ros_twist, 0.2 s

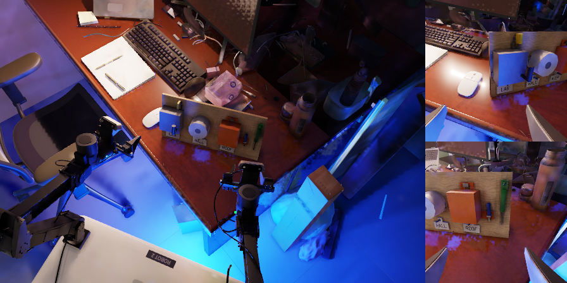R 378 -180 177, 92 26 -31, 25 -97 -6, 87. L 354 249 181, 92 -25 -30, -22 -97 12, 88. Camera -153 -269 1244, 47 19 -86, 37 -93 0

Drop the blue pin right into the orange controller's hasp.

right_twist: {linear: {x: -0.014, y: -0.007, z: 0.008}, angular: {x: 0.00, y: 0.02, z: 0.01}}
right_gripper: {position: 0.087}
left_twist: {linear: {x: 0.000, y: 0.000, z: 0.000}, angular: {x: 0.00, y: 0.00, z: 0.00}}
left_gripper: {position: 0.088}
